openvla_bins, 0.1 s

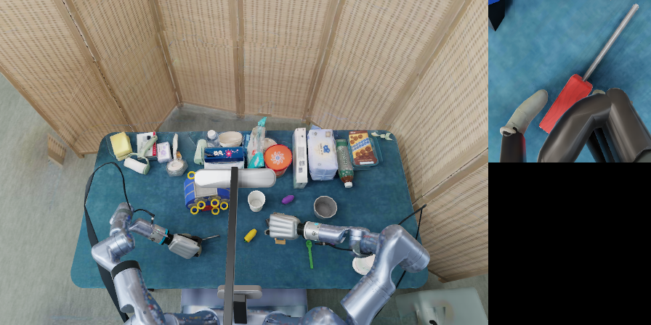R 130 248 1172, 1 38 93, -100 -5 3, 38, tips -10 90 122, -22 126 145, -32 79 99, -43 85 79, -59 88 69. L -200 315 1281, 9 12 99, 73 67 -15, 47, tips 15 88 126, 33 133 145, 27 81 76, 46 85 70, 60 86 57. Camera 1303, -1 -45 -89

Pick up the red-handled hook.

128 128 128 128 128 128 91 128 128 128 128 128 128 128 128 128 128 128 128 128 128 128 128 128 129 128 129 128 0 126 133 121 129 119 127 128 128 128 128 128 128 128 128 128
